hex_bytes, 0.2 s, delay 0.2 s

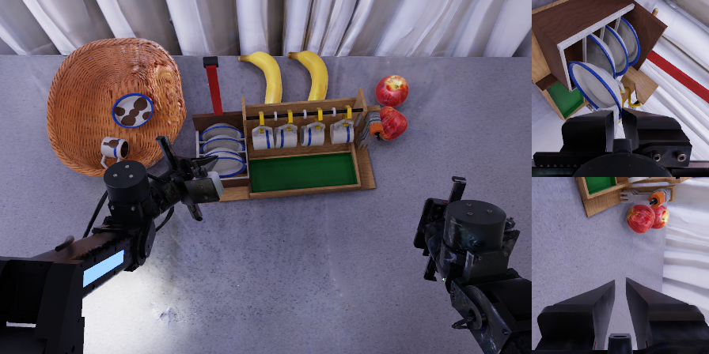R 277 604 211, 14 68 72, 11 -74 67, 11. L -93 666 326, 64 31 70, -29 -74 60, 4. Camera 804, 1 92 40, 100 -1 0

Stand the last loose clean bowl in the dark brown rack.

800800800800800800E06859797832800800800FFF
